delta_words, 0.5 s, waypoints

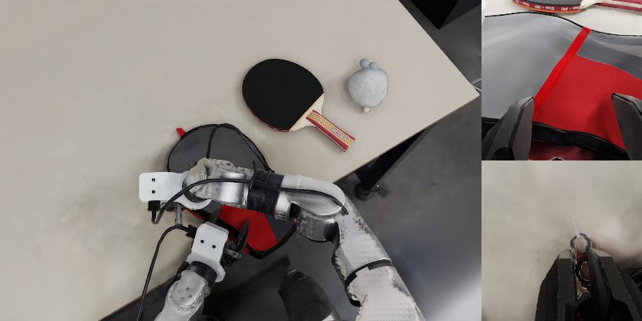R -129 832 213, -53 85 -4, -6 1 100, 8. L -14 809 183, 41 35 84, 91 -5 -42, 50. Camera 844, 0 94 34, 100 0 0

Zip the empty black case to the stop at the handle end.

R left 3 up 21 tipleft 2 close 2 L left 1 down 14 near 6 tipnear 3 tipleft 1 close 1
